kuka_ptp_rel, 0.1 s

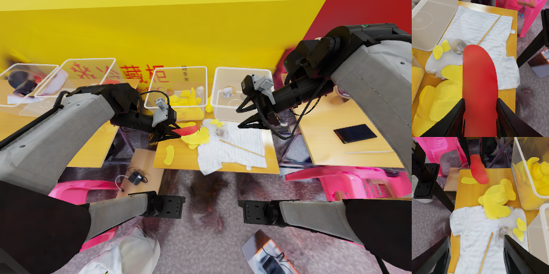R joints 5 93 93 -88 -49 -85, 272 -78 214, -5 76 -65, 100 3 -4, 58. L joints 9 84 66 -73 49 88, 259 142 132, 11 -74 -66, -98 -18 5, 33. Camera 57 10 509, 44 6 -90, 5 -100 -4

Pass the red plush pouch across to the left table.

R: PTP_REL {A1 -0.46, A2 0.31, A3 0.84, A4 -0.86, A5 0.17, A6 -0.65}
R: GRIP(58.9)
L: PTP_REL {A1 3.63, A2 -0.56, A3 -0.61, A4 -1.05, A5 -0.02, A6 1.36}
L: GRIP(27.2)
